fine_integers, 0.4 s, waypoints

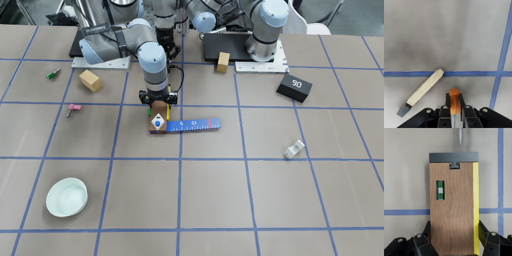R 334 -84 21, -12 1 -99, -1 100 1, 71. L 103 -72 24, 25 0 -97, 0 100 0, 14. Camera 891 -2 803, -51 5 -86, 1 100 5
33373,-8448,2141,101,-30169,-97,7062,10350,-7208,2447,-8,28854,62,1450

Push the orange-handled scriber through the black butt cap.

33373,-8448,2141,96,-30151,-71,3092,12277,-7096,2372,7,28767,181,0
